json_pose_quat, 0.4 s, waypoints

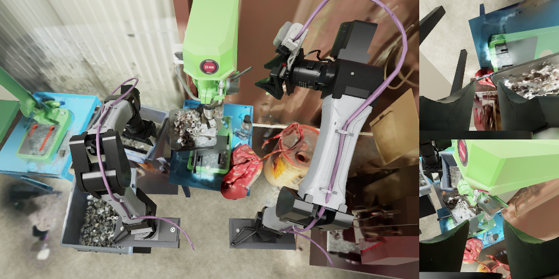R 330 -147 422, 54 79 -30, 84 -46 30, 52. L 323 221 71, 8 4 -100, 96 -25 7, 34. Camera -82 -18 831, 48 1 -88, 2 -100 0
{"right": {"position": [0.330, -0.147, 0.422], "rotation": [0.192, -0.643, -0.483, -0.562], "gripper": 0.052}, "left": {"position": [0.323, 0.221, 0.071], "rotation": [0.009, 0.791, 0.610, 0.044], "gripper": 0.034}}

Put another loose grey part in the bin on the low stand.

{"right": {"rotation": [0.193, -0.644, -0.483, -0.561]}, "left": {"position": [0.410, 0.108, 0.077], "rotation": [0.049, 0.817, 0.574, 0.025], "gripper": 0.035}}
